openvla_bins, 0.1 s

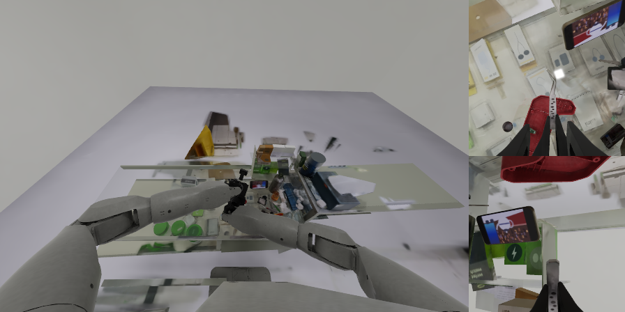R 39 255 861, 32 -17 93, -92 -29 26, 7. L 37 190 801, 20 20 96, 92 31 -25, 27. Base. Camera 941, 1 -66 -75

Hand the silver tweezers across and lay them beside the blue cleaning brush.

128 127 128 128 128 128 0 128 128 128 128 128 128 80 128 128 128
